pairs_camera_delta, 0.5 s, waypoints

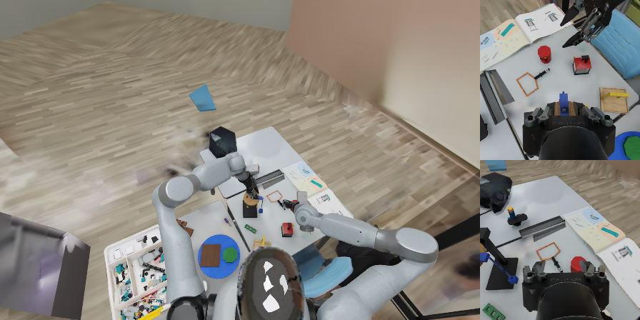R 281 222 1201, 2 -3 100, 100 2 -2, 71. L 96 193 1201, 42 62 67, -10 76 -64, 37. Camera 1292, 1 -64 -77

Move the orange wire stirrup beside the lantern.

R: position x=+10 y=-39 z=+69 rotation rx=-9.2 ry=-3.2 rz=-8.0 grip=-48 | L: position x=-64 y=-9 z=-28 rotation rx=+0.3 ry=+0.0 rz=+1.4 grip=+1
